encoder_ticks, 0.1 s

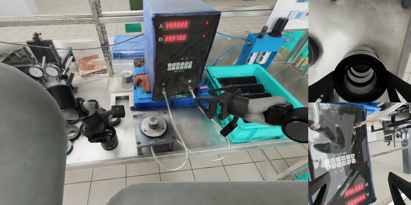R joints -79 69 -112 -116 -106 30 -1, 434 -109 220, 71 64 -29, -64 76 12, 79. L joints -50 77 -71 -119 19 33 -40, 393 241 68, 6 -24 -97, -97 -26 0, 67. Torso joints 709. Base. Camera 66 62 564, 70 -1 -71, -1 -100 0
1145,2833,773,731,836,2387,2042,79,1474,2927,1240,690,2263,2423,1594,67,709,0,0,2048

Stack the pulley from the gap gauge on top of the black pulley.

1145,2833,773,731,836,2387,2042,80,1474,2926,1240,690,2263,2423,1596,84,709,0,0,2048
